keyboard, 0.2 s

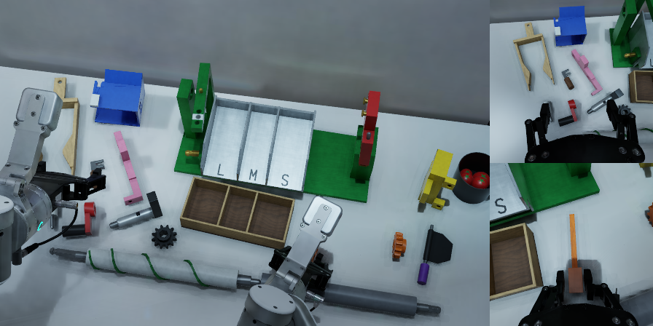R 96 1025 412, 30 71 64, 89 2 -45, 24. L -240 857 466, 10 71 70, 99 0 -15, 71. Camera 1043, 0 87 49, 100 0 0

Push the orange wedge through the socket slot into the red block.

R> d1 f2 w1 x24
